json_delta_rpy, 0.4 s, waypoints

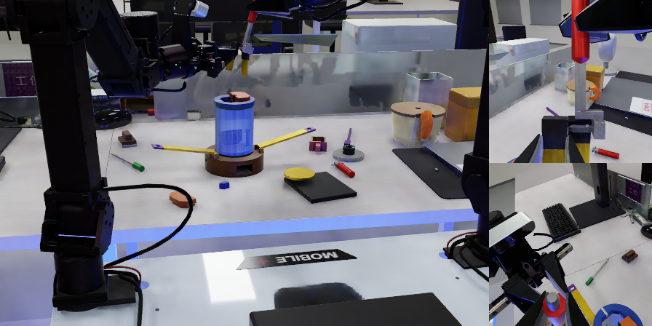R 356 -7 322, 27 93 -26, 91 -33 -25, 13. L 353 41 244, 41 -91 5, -91 -41 3, 17. Camera -726 238 437, 92 -19 -35, -20 -98 1

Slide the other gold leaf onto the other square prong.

{"right": {"position": {"x": -0.5, "y": 0.1, "z": 0.1}, "rotation": {"roll": 0.2, "pitch": 0.0, "yaw": 0.0}, "grip": 0.00}, "left": {"position": {"x": 0.8, "y": 0.1, "z": -3.6}, "rotation": {"roll": 0.1, "pitch": 1.1, "yaw": 0.7}, "grip": 0.00}}
